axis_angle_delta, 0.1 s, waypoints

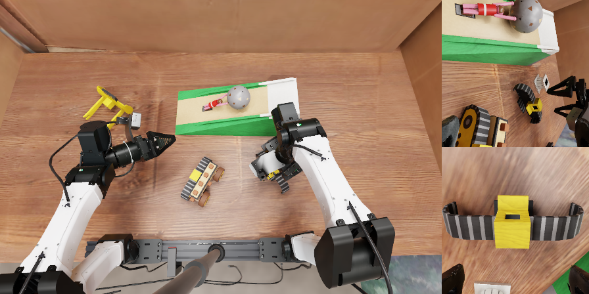R 253 -213 115, 3 -3 -100, 85 52 1, 71. L 300 121 189, 45 -80 -39, -17 -50 85, 83. Camera 53 -33 850, 33 0 -95, -1 -100 0

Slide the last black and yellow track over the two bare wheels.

right position: -0.6 0.0 -2.2; rotation: 0.79 0.61 -0.12 1.9; gripper: 7.2
left position: -0.1 0.0 -0.1; rotation: 0.42 -0.89 0.17 0.3
